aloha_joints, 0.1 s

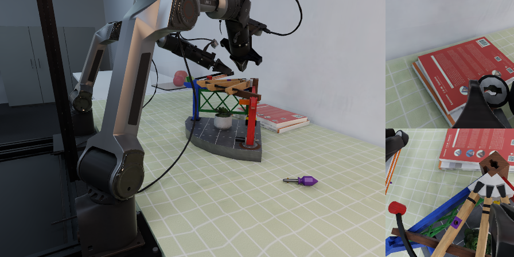R joints 27 111 -111 15 48 7, 472 -4 242, 52 46 -72, 31 -89 -34, 0. L joints 4 116 -93 -73 35 79, 569 220 199, 77 -49 -42, -50 -86 10, 29. Camera -46 -676 337, 42 84 -34, 89 -45 0
[0.064, 2.032, -1.625, -1.276, 0.609, 1.375, 0.29, 0.476, 1.945, -1.934, 0.257, 0.837, 0.118, 0.00]

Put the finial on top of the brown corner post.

[0.051, 1.989, -1.715, -1.238, 0.653, 1.293, 0.00, 0.451, 1.902, -1.872, 0.323, 0.816, 0.198, 0.00]
